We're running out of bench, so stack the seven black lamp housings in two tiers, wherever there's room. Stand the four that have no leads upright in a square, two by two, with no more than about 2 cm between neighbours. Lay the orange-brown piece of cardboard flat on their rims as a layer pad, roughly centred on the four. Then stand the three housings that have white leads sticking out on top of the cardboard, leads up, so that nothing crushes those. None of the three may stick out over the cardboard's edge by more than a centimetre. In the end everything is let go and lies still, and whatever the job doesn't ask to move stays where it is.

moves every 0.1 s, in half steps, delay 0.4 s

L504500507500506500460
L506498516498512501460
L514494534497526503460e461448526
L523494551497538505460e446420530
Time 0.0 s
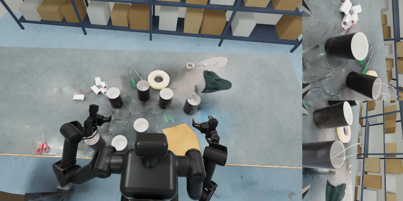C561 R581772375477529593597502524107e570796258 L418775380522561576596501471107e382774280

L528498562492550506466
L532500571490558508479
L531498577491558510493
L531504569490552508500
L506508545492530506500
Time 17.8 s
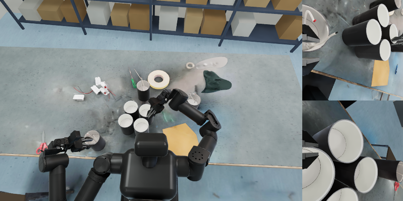C561 R494782375445571456438501578010e588757344 L407771326565571528539500408029e397749231

hold
hold
hold
hold
hold
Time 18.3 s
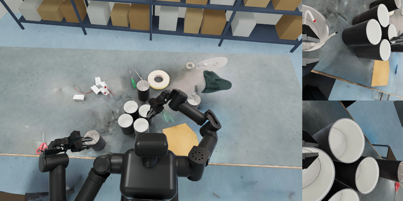C561 R494783375445571456438500578010e588756344 L407771326565571528539500408029e397749231

hold
hold
hold
R500498500500500500519
R500498500500500500519
R500500500500500500515
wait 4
R500492498
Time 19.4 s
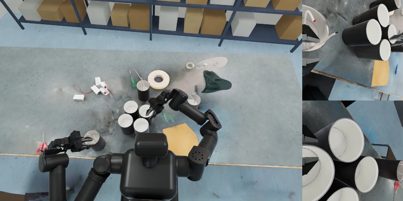C561 R494782375445571456438500578028e589756344 L407771326565571528539500408029e397749231

R500484498
R500458498
R502440499
R513438491500510500500
R525448479499520498500e544466486
R548478462497534495530e572480457
R563502449498544493530
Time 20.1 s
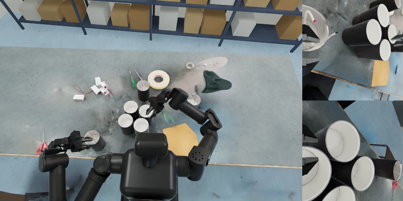C561 R494775375444571456438500579028e591754343 L407771326565571528539500408029e397749231

R574524440494550492519
R578532438492552490505
R578536449491552487500
R575538460491554487500
R573540476489554487500
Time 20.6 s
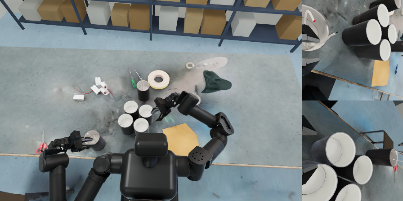C561 R506771365435571475469505595056e605750333 L407771326565571528539500408029e397749231

R573542487489552487500
R569544494489554485500
R567544495487554485500
R561546512488554483500
R563556527487560478500e537432474
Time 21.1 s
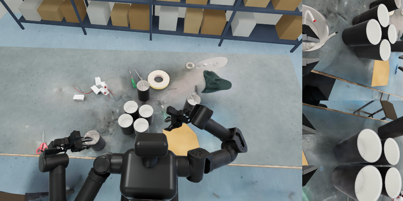C561 R526781357437578501520515597057e617753314 L407771326565571528539500408029e397749231

R552568547485564476500e525436498
R551576562482566473500e503466521
R538578567484562473500
R525574566488554474500
R516570555489544477500
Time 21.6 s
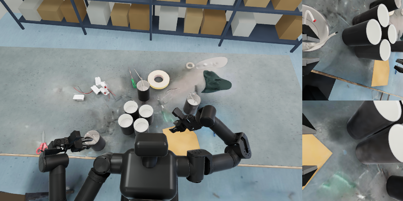C561 R537791360451585518558517580057e620752309 L407771326565571528539500408029e397749231

R513568550491540479500
R506560534493528486500
R504552519496516491500
R504536509499508496500
R498526500
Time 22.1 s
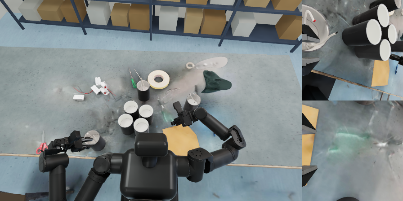C561 R546809377485595526592505538057e616753317 L407771326565571528539500408029e397749231

R498512500
R499506498
R498502500
hold
hold
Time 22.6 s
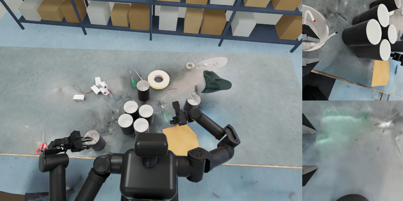C561 R547818381493596525596500528057e612757320 L407771326565571528539500408029e397749231

R498506500
R498510500500502500500
R500512498
R500512498
R498512500
R498512500
R499512498
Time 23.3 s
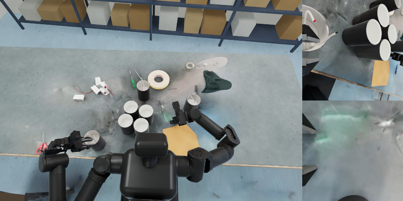C561 R547819382493596525596500527057e612758320 L407771326565571528539500408029e397749231

R500500500
R500500500
hold
hold
hold
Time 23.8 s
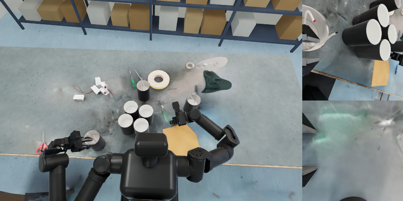C561 R547821382493596526596500526059e612759320 L407771326565571528539500408029e397749231

R501502494
R503502488
R505502470
R508504459
R509504453
R510504451
R510504449
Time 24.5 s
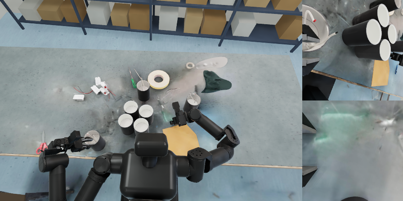C561 R547821380493596525596500526059e613758318 L407771326565571528539500408029e397749231

R511504447
R511504447
R509504447
R508502448
R508502450
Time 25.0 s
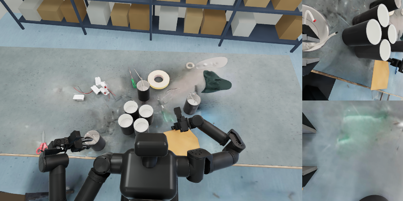C561 R549821370493596526596500526059e618756311 L407771326565571528539500408029e397749231

R506502465
R504502474
R501500486
R500500492
hold
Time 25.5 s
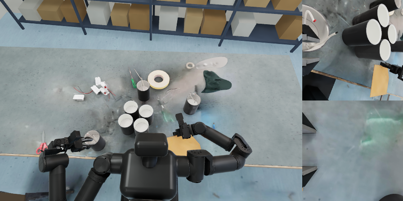C561 R552821359493596526596500526059e622751303 L407771326565571528539500408029e397749231

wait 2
R500492500
R499482504
R505458503503502503500
R508440500505504505500
R522422485506512510475
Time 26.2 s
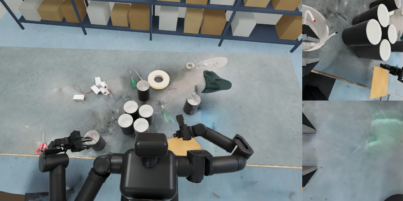C561 R552821356493597525596500526059e624747300 L407771326565571528539500408029e397749231

R534412469508518516475
R550426444512524519484
R555442423513528524500
R560472397511528523500
R559492391512532526500
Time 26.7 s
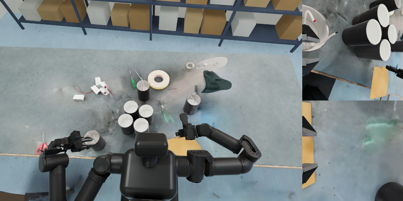C561 R555804353486595529598509518038e624729289 L407771326565571528539500408029e397749231

R552504385513534532500
R553510383514536534500e388442383
R551512383516538537500e401470405
R557516380516538537500
R556516384517538539500
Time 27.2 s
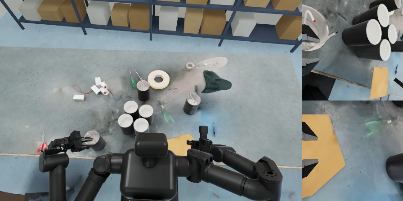C561 R568797330471583547594533499035e610688254 L407771326565571528539500408029e397749231

R556516384519536540500
R548520392521534540500
R542524401521534540500
R510538431525532543500
R484550457524530545500
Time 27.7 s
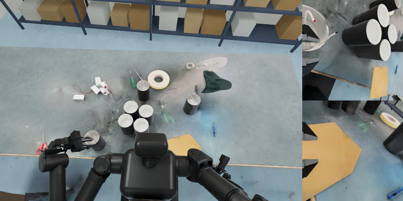C561 R580798300461559571572567484035e592687232 L407771326565571528539500408029e397749231

R448562492527530550500
R428572510527530550500
R425566521526524547500
R436558520523522540500e430626467
R457540516516516528500e426590474
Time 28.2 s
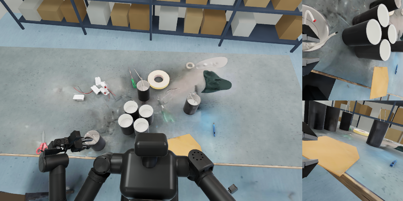C561 R581807285468526591534593485035e587709220 L407771326565571528539500408029e397749231

R476526513510512517500
R492510506507504506500
R496504501e486510497
Re488502497
hold
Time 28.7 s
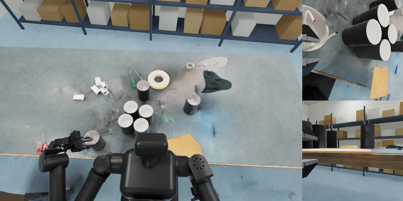C561 R567820288480501598501600499035e577734212 L407771326565571528539500408029e397749231

hold
hold
hold
R500500510
R499500520
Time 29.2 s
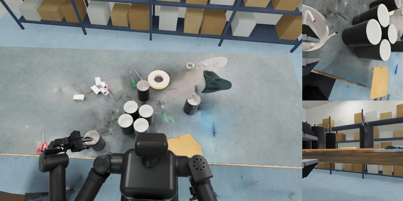C561 R566820288481500598500600500035e574737212 L407771326565571528539500408029e397749231

R496498536500502500500e473512494
R493498548e465516494
R497496540
R497496528
R497498514500502500465
R499498506500502500465
R500498502500500500479
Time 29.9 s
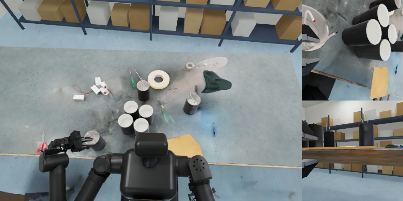C561 R565820296482501598501600500035e570739211 L407771326565571528539500408029e397749231

hold
hold
hold
hold
hold
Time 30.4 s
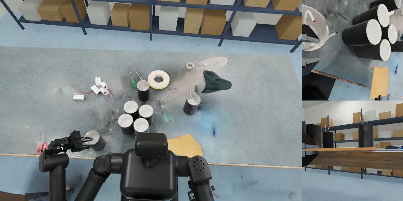C561 R565820298482500598501600500004e570739211 L407771326565571528539500408029e397749231

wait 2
R500494500
R500486500
R498464510500496500497
R497444522502494500497
R490420541502486500497
R485406554500480500497
R480396565502476500497
R479394569502472500497
R475394570502468500497
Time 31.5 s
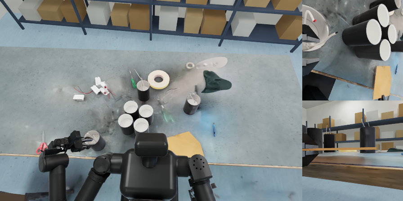C561 R564812301478501598501600499004e573733211 L407771326565571528539500408029e397749231

R473396572502468500497
R458410574502468499497
R444424573502468499497
R425440575504468501497
R412452578504468499497
